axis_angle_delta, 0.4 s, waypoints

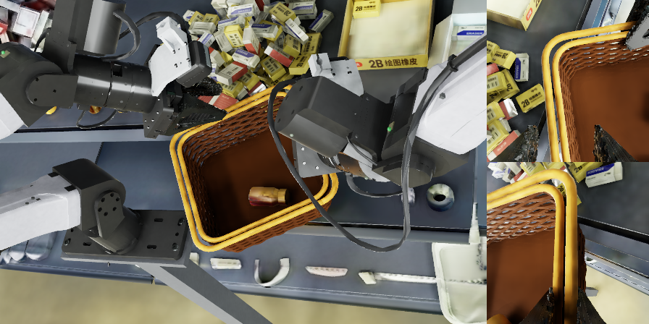R 116 30 73, 47 62 -63, 40 -79 -47, 13. L 146 150 123, 27 -61 -75, -94 -32 -8, 38. Camera -255 -194 699, 44 40 -81, 17 -92 -36

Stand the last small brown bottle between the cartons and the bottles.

right position: 0.0 0.0 0.0; gripper: 0.0
left position: -8.4 -1.7 0.7; rotation: 0.64 0.27 -0.72 22.6; gripper: 3.9
